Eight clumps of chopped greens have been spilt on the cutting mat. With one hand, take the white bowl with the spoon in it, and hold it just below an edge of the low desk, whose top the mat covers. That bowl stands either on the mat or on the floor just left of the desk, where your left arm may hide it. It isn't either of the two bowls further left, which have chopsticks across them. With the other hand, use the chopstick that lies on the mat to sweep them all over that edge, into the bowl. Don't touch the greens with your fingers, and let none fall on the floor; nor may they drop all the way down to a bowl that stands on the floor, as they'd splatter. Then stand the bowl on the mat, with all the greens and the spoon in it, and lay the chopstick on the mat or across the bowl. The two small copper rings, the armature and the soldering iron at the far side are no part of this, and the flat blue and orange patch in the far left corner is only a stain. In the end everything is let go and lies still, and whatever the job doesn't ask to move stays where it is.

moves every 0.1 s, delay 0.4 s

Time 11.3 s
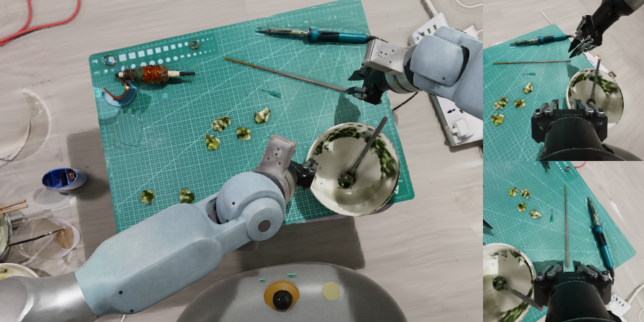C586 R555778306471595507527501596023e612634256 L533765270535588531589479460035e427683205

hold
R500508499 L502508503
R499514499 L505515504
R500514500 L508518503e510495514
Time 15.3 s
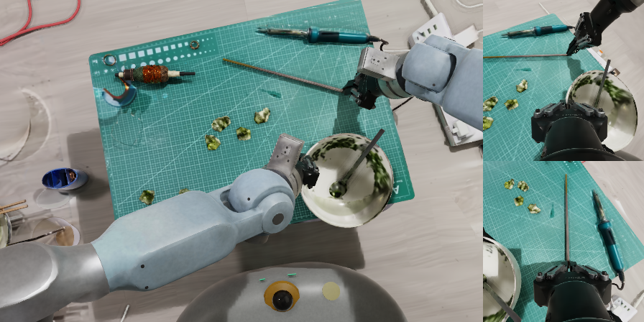C586 R554785305471595507527501596006e609640257 L535775270534589530589480460005e431674217

R502492500 L466495495501495500496e475487483
R502494500 L480495498
R501494500 L481495497501497499496
R502494500500502500496 L475494495501496498496
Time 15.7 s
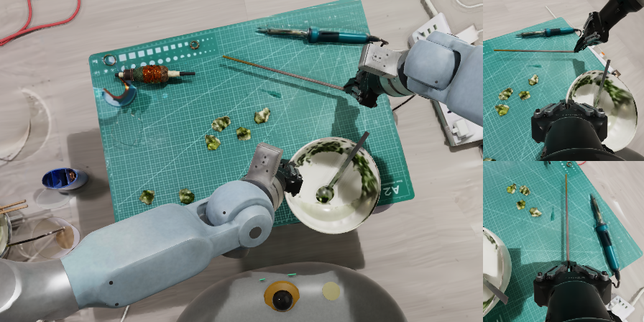C586 R554781305471595507528502596006e611637257 L525770267533589532591480464005e422671212

R501494499500503500496 L466496494501495499496
R500495500 L480497496501497499496
R500496499499502500496 L482496496501497499496
R501497499 L475496495501495499496
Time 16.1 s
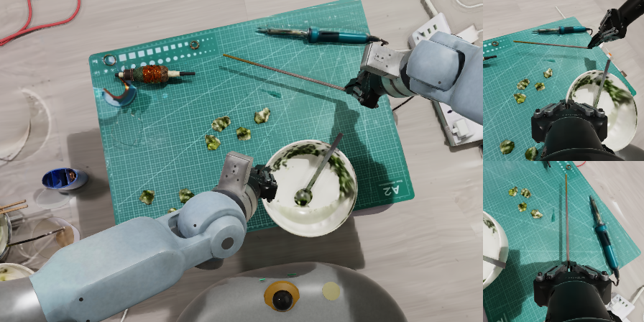C586 R554779304471595507528502596006e612635256 L516769265531589533593480468005e416667207

R500497498500502500496 L465498494500493500496
R500497499e507501497 L480497496500496499496e489498480
R500497498500502500496e507502497 L482496496501495499496e490499478
R500499497499503500496 L475496495501493498496
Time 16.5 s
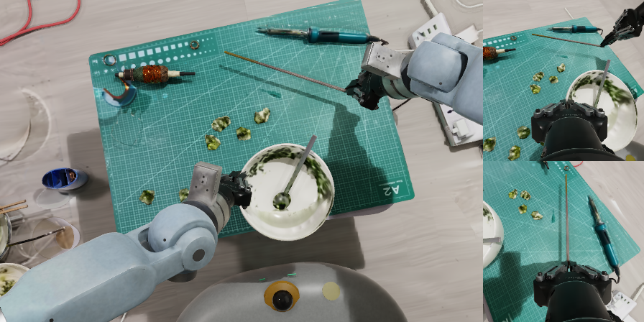C586 R555778303471595507532503595006e614634256 L502769262529589536594480474005e407664198

R499501495499503500496 L466497494501492499496
R500500498 L478496499501495500496
R501500496499502500496 L481496498501495499496
R501500496 L475496496501493499496
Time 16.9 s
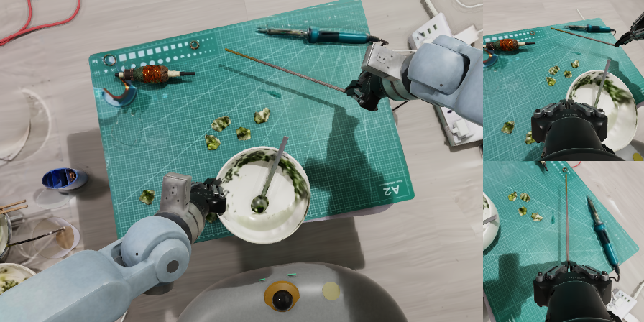C586 R554777303471595508534503594006e615634255 L491769258526589537596480482005e402662189

R501500496500503500496 L465498495501491500496
R501500497 L480497498501494499496e494497480
R500500495499502500496 L480496497501494499496e495497480
R499500494499503500496 L473496496501492499496
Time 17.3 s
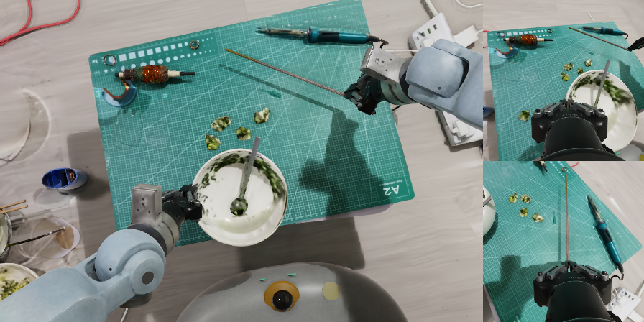C586 R554777301471595508537504593006e616634255 L481769256523589539597479489005e398658182

R499501493499503500496 L465497495501490500496
R500501494 L479497499502494500496
R500501494499502500496 L480497499502494499496
R500501493499503501496 L474497497501492499496
